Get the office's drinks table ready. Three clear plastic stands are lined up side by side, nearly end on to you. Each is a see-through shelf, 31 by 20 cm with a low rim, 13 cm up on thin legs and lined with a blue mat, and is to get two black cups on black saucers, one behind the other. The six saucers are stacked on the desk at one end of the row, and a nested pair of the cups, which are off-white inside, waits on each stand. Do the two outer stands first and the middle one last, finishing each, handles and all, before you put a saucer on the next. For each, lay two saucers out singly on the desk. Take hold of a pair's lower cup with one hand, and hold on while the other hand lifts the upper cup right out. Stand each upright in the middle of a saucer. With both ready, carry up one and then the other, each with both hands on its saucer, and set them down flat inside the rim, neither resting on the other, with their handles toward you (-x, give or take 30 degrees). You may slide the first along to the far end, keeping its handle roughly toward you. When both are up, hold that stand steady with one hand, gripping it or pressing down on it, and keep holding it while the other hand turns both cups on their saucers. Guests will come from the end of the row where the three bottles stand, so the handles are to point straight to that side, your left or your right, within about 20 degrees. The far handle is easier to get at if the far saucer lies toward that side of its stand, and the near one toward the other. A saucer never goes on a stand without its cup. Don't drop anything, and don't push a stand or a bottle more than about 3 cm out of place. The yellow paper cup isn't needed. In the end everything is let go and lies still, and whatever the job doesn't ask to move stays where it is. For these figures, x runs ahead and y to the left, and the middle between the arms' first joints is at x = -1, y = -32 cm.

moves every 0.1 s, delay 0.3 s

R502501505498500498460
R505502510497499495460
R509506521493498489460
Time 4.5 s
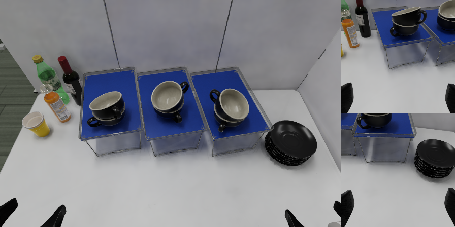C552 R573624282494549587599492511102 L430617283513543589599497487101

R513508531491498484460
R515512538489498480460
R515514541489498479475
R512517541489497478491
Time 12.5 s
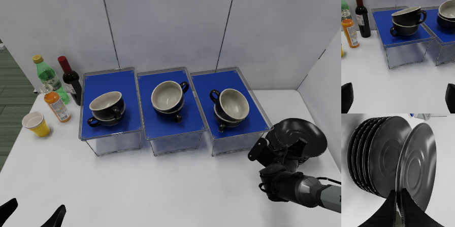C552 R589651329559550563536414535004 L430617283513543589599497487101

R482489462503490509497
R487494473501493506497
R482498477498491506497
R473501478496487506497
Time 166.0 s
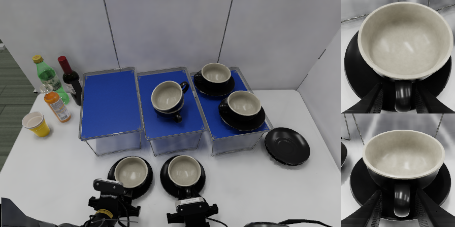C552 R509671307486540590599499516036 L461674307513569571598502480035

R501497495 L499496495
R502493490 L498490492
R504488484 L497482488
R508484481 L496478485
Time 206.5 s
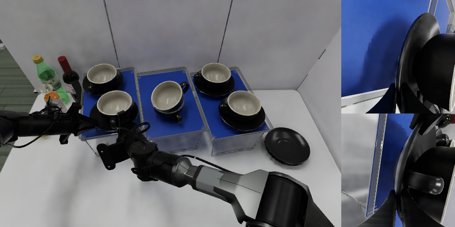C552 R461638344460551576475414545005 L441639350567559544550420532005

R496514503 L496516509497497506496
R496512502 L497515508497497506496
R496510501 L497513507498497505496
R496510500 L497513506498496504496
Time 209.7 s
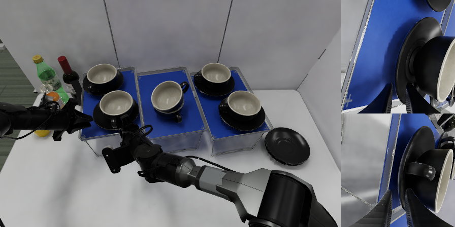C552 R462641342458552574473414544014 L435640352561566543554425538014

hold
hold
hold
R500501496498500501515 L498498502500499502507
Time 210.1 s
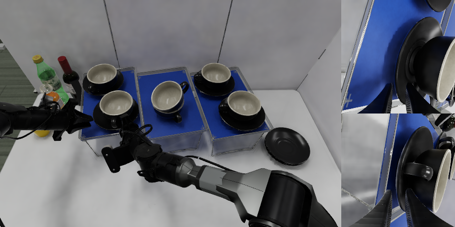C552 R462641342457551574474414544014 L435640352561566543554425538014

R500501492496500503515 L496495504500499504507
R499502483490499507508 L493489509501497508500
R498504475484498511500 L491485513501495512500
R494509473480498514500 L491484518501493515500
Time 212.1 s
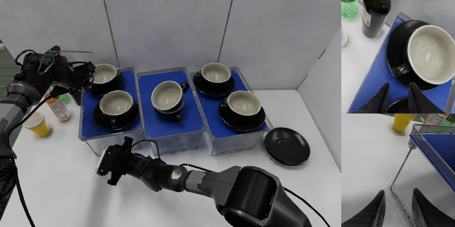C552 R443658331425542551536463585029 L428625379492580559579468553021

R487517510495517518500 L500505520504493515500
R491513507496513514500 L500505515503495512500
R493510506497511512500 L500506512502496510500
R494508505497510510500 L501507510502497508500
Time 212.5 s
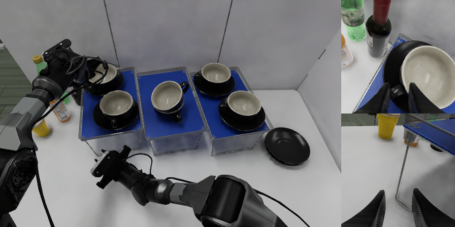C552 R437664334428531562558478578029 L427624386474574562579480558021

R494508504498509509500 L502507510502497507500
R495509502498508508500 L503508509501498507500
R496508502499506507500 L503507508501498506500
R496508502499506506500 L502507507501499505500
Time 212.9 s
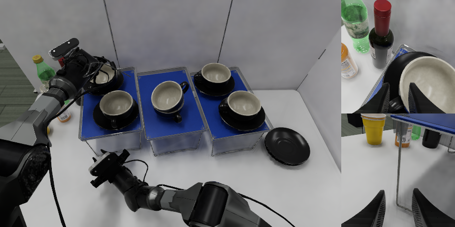C552 R434668337433524570570490570029 L426625390462568562577487562021

R496508502498506506500 L502507507501499505500
R496507502498506506500 L502508507501499505500
R498506500499504504500 L503507505500499504500
R500504498500502502500 L504506504
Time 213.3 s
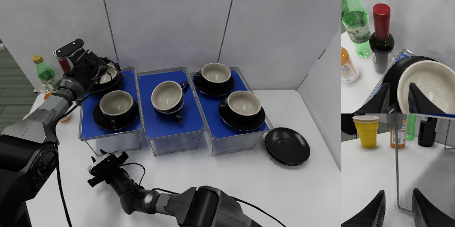C552 R433670338436521574575496566029 L426626391457565562576490564021

R500503498 L504504502
R500502498 L503504502
R500502497 L503504502
R500502498 L503504502
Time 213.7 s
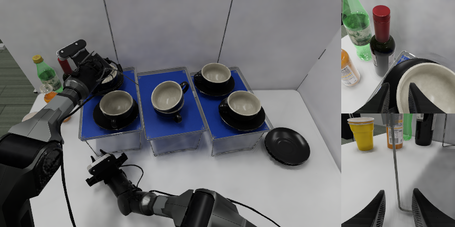C552 R432670339437520575577499564029 L426627392454564562576492565021

R500502498 L503504502
R501502499 L502503501
hold
hold
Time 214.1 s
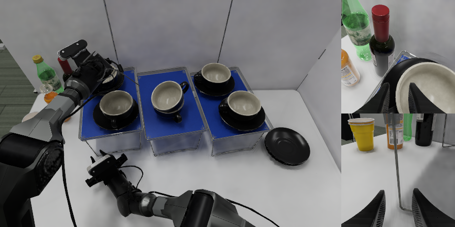C552 R432671338438519576577499564029 L426627392454564562576492565021

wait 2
R497502504
R494502508
R488503514 L500501501
R484504518 L500502501
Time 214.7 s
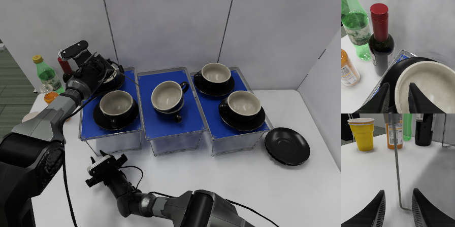C552 R432671338438519576577499563029 L426628393454564562576493564021

R487505517 L498510504
R493505515 L496518507
R497504509 L494524508
R499502505 L492526507
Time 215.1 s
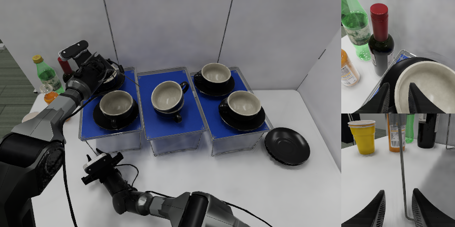C552 R428671341437517576577500564029 L426628393454564562576492564021

R499501504 L493518504
R499500503 L493510502
R500500503499500499472 L495505501
R500500503499500499472 L496503500
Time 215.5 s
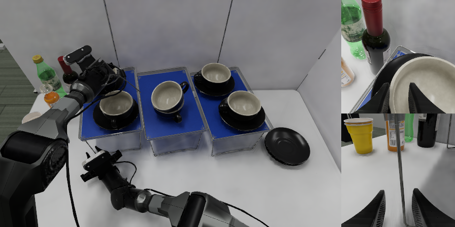C552 R427672343438518576577500563029 L426635395455564562577492564021

R500500502500499499485 L497503500
R498500499 L496503499
R497500498 L497503499
R497500497 L498502499
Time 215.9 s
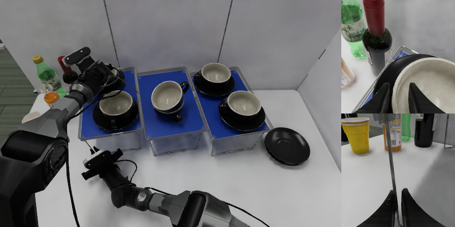C552 R427672345439519577578499562006 L425635396454563562577492564021

R497500498
R498500498
R498500499 L500500500500499500479
L500500500500500500479
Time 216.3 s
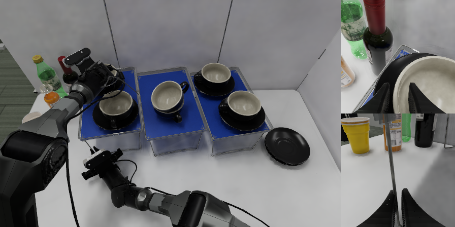C552 R427672345439519577578499563006 L425636395454564562577493564021

L500499500500500500491
L500500500500500500493
L500500500500500500493
L500499500500500500493
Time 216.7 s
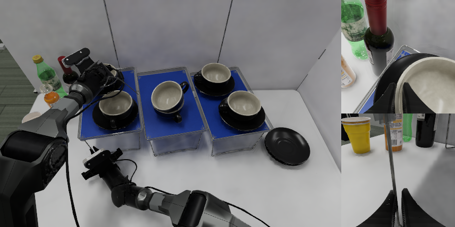C552 R427672345438519576577499563006 L425636395454564562576493564007

L499500502500503500493
L498499503500506500493
L498500506500514501493
L497500509500521500493
L497499510500525500493
L497499510499526501493
L497499510499526501493
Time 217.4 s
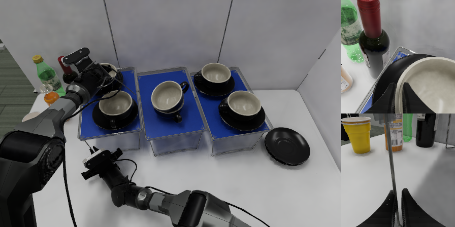C552 R427672345438519576577499563006 L424636397462563568584493555007

L498499511500526501493
L499499511500526501493
L499499510500526501493
L501499511500527501493
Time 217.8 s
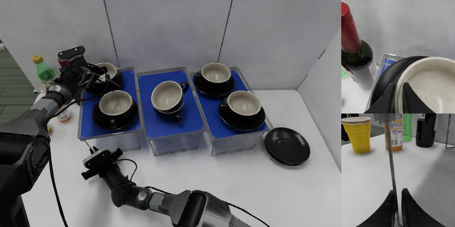C552 R427672345438519576577499563006 L423636402483564575596493528007

L502499513501527501493
L505499513501527500493
L507499512500528500493
L508499510500526500493
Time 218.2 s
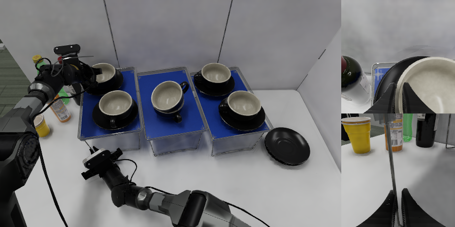C552 R427672345438519576577499563006 L422636404502564577600493503007

L508499508500523500493
L507500504500516500493
L506500502500510499493
L505500500500505499493
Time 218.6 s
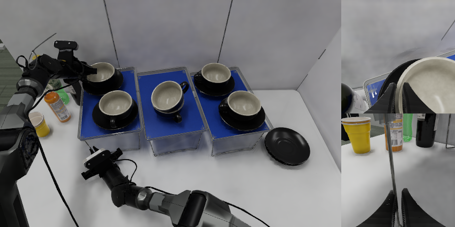C552 R427672345438519576577499563006 L423636409525564573596493473007

L505500500500503499493
L505500499
L505500499
L504500499499502499515
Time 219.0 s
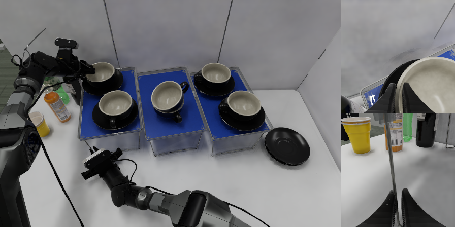C552 R427672345438519576577499563006 L423636410530564571594494466007

L503500499499501499515
L502500500500500499512
hold
hold
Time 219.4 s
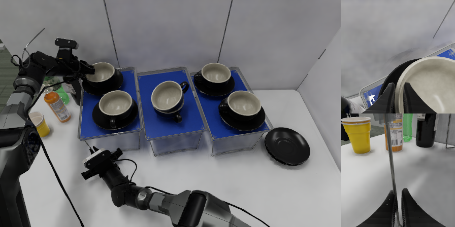C552 R427672345438519576577499563006 L424636409531564570593493465015

hold
hold
L498492498
L497486495
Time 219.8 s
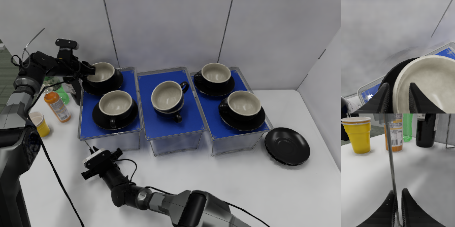C552 R427672345438519576577499563006 L424636409532564570593493465021

L500475490499498501500
L503465486499497501500
L513465481497493503500
L525469478496489504500
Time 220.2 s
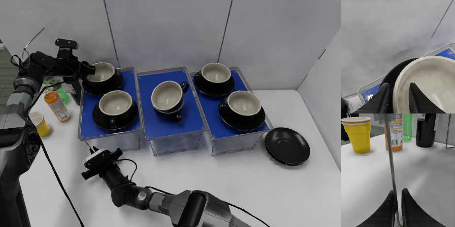C552 R427672345438519576577499563006 L424635409531564570594492466021

L529479480496489504500
L532487480497488505500
L530490479497486505500
L531490477497484505500
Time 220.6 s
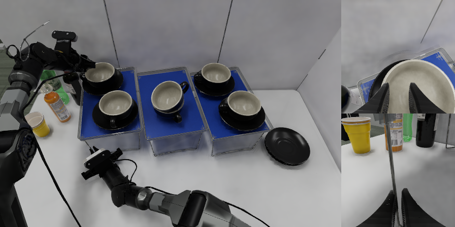C552 R427672345438519576577499563006 L428626403524567570596493474021

L522490483499488504500
L521491481501488504500
L524494478500488504500
L527494474500485504500
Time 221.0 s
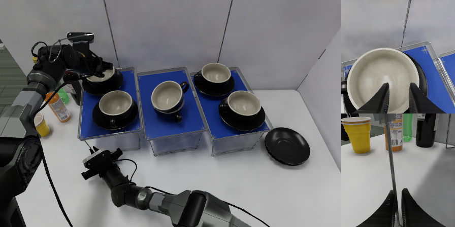C552 R427672345438519576577499563006 L439624396511572568599497488021

L523493480501489504500
L521495478501488504500
L521498475501488505500
L524500471501486505500
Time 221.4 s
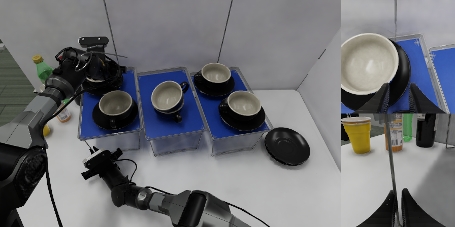C552 R427672345438519576577499563006 L448624389499574568600500501021

L518498477502489504500
L514499480502489504500
L510499482502490504500
L510500482502491504500
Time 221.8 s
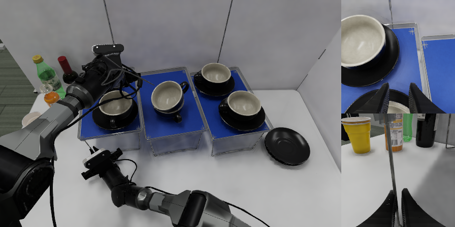C552 R427672345438519576577499563006 L458626380487573567599505515021

L509500485502493503500
L506500488502494503500
L504499490502495503500
L502498492502495503500
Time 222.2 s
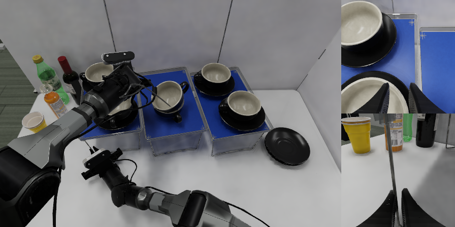C552 R427672345438519576577499563006 L463627374479572566597507523021

L501499493502496503500
L501500494502496503500
L501501494502497504500
L501501494501497504500
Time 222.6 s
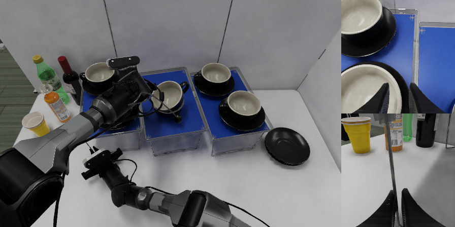C552 R427672345438519576577499563006 L465627372476571566596507527021

L500500496501497503500
L498499498501498503500
L497499500501499503500
L497499501501499503500
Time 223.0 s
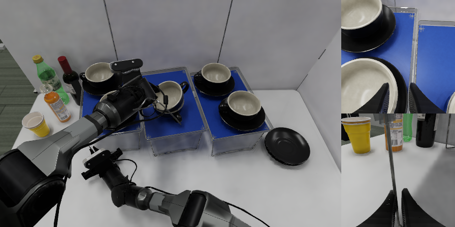C552 R427672345438519576577499563006 L467628370474571566595508529021

L497499500501499503500
L497499500501499503500
L497499500
L498499500
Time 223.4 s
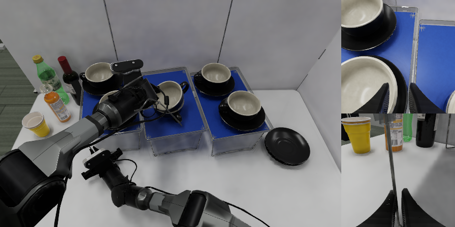C552 R427672345438519576577499563006 L467628370473570566595508530021

hold
hold
hold
hold
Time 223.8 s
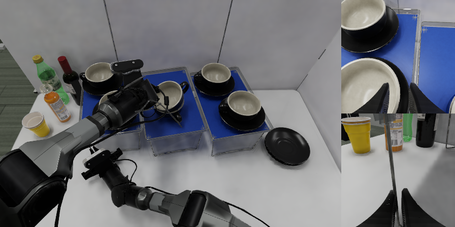C552 R427672345438519576577499563006 L466628370472569566595509531021

L499505502
L499510503499501500500
L497518505
L495524508
L495521509500502499500
L497515508
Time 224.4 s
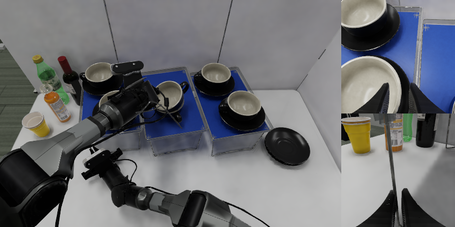C552 R427672345438519576577499563006 L465630370471570565595511531021

L499507506
L500501504
L500500504
L499499503
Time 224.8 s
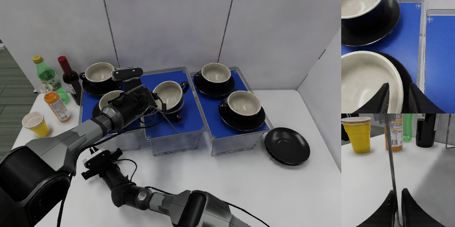C552 R427672345438519576577499563006 L464636371471570565595512530021

L499499503
L499499503
L499499502500500499478
L500500501500500499478
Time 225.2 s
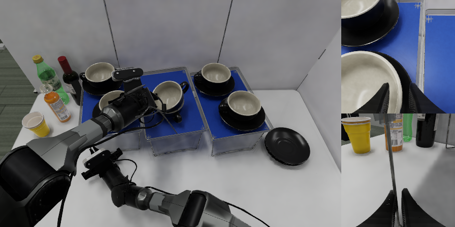C552 R427672345438519576577499563006 L464637371471570565595511529021

L500500501500500500491
L501500500500500500494
L500500500500500500494
L500500500500500500494
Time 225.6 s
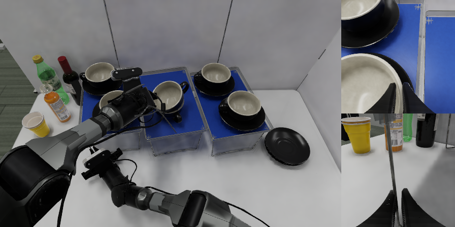C552 R427672345438519576577499563006 L464637372472570565595511529007

L501500499500504500494
L501500498500507500494
L502500494500514500494
L503500491500520500494
L503500489500524500494
L502500488500525500494
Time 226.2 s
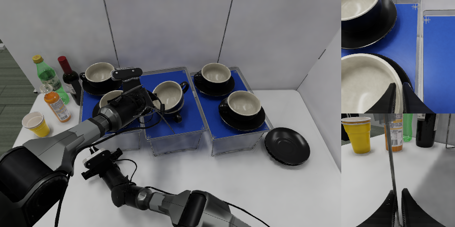C552 R427672345438519576577499563006 L465637371476570567597511523007

L500501487500525500494
L499501486500525500494
L498501486500525500494
L498501486499525500494
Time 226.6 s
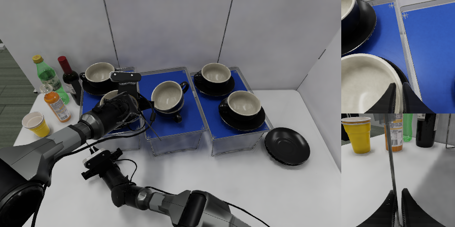C552 R427672345438519576577499563006 L466636368496570571599511495007

L497501486499525500494
L496502486499525500494
L496502486500526500494
L495502486500526500494
